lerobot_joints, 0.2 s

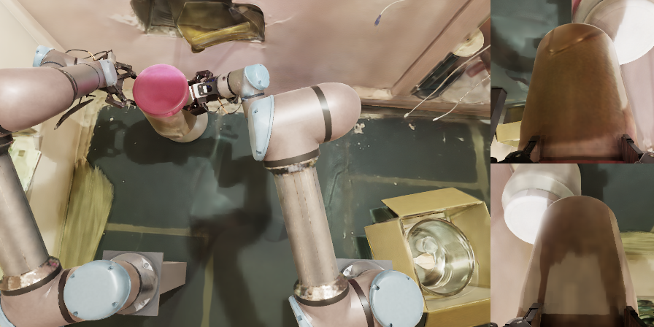R joints 107 -23 86 -179 -40 -56, 604 228 521, 5 82 -57, -100 7 1, 87. L joints 104 -31 86 -122 -141 119, 616 386 521, -5 -82 -57, 100 -7 0, 87. Camera 77 1 1629, 26 1 -97, 3 -100 0
{"right_j1.pos": 107.0, "right_j2.pos": -23.1, "right_j3.pos": 85.9, "right_j4.pos": -178.7, "right_j5.pos": -40.3, "right_j6.pos": -56.2, "right_grip.pos": 100, "left_j1.pos": 103.9, "left_j2.pos": -31.1, "left_j3.pos": 85.8, "left_j4.pos": -121.8, "left_j5.pos": -141.2, "left_j6.pos": 119.5, "left_grip.pos": 100}

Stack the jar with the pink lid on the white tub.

{"right_j1.pos": 107.0, "right_j2.pos": -21.1, "right_j3.pos": 80.2, "right_j4.pos": -177.0, "right_j5.pos": -41.1, "right_j6.pos": -54.3, "right_grip.pos": 100, "left_j1.pos": 103.7, "left_j2.pos": -27.9, "left_j3.pos": 77.3, "left_j4.pos": -115.1, "left_j5.pos": -140.7, "left_j6.pos": 121.2, "left_grip.pos": 99}
